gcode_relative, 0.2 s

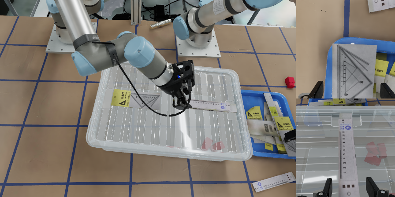R 523 202 211, 5 63 -78, 100 -9 0, 56. L 632 701 57, 0 7 -100, 1 -100 -7, 88. Camera 870 7 830, -49 6 -87, 2 100 6

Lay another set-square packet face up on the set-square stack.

T1 G91 G1 X-0.2 Y-0.9 Z13.4 A0.0 B0.0 C0.0 S56.5
T2 G91 G1 X0.1 Y0.1 Z-9.5 A0.2 B-0.6 C0.0 S87.4
